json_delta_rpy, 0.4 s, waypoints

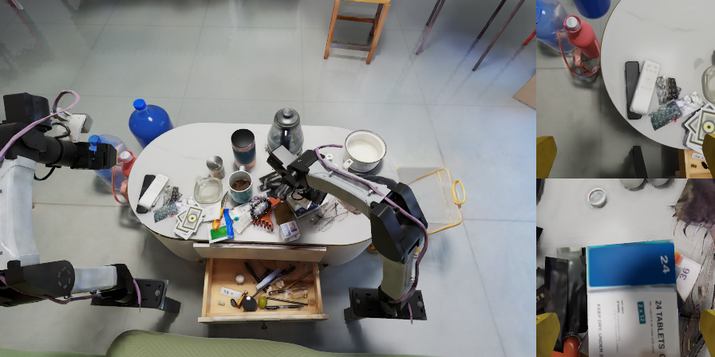R 326 -142 98, 36 -21 -91, -51 -86 0, 89. L 280 427 303, 47 0 -88, 1 -100 1, 94. Camera -106 -44 901, 50 3 -87, 4 -100 -1

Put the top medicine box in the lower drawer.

{"right": {"position": {"x": 0.0, "y": -0.9, "z": -18.9}, "rotation": {"roll": -0.5, "pitch": 0.4, "yaw": 1.0}, "grip": 0.93}}
